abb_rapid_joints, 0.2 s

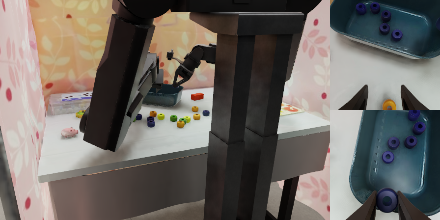R joints -38 31 48 -91 -49 16 64, 465 -84 94, 29 47 -84, 85 -53 -1, 26. L joints 14 -13 -39 111 11 21 -75, 404 51 98, 59 -25 -77, -38 -93 1, 42. Camera -578 382 391, 87 -35 -34, -37 -93 1
T_ROB_R: MoveAbsJ [-37.6,30.8,48.2,-91.2,-49.4,16.2,63.9], vmax, fine, tool0;
T_ROB_R: g_MoveTo 26.3;
T_ROB_L: MoveAbsJ [14.5,-12.5,-39.2,111.1,11.5,20.7,-74.9], vmax, fine, tool0;
T_ROB_L: g_MoveTo 41.7;

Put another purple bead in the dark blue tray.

T_ROB_R: MoveAbsJ [-41.6,26.8,49.2,-86.0,-49.2,17.5,64.1], vmax, fine, tool0;
T_ROB_R: g_MoveTo 11.6;
T_ROB_L: MoveAbsJ [8.8,-13.9,-39.6,116.0,8.2,22.7,-75.1], vmax, fine, tool0;
T_ROB_L: g_MoveTo 42.7;
